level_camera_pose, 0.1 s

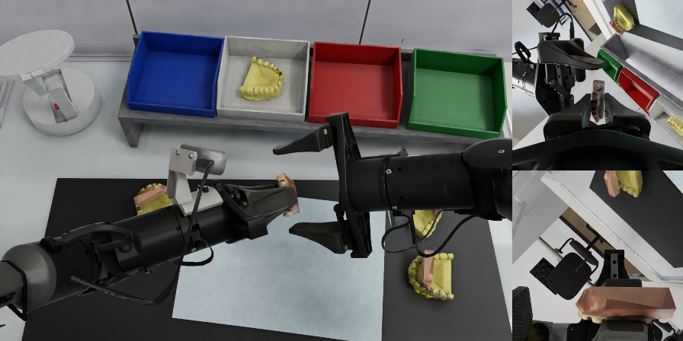R 37 563 282, -85 49 19, 20 64 -74, 92. L 23 566 276, 88 21 42, -42 74 52, 16. Camera 770, -1 88 48, 100 1 0
R509641321415549519520564426092 L506642319588521542458574552016

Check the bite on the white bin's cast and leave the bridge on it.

R509641321415549519520564426089 L506641320589520542459574553000
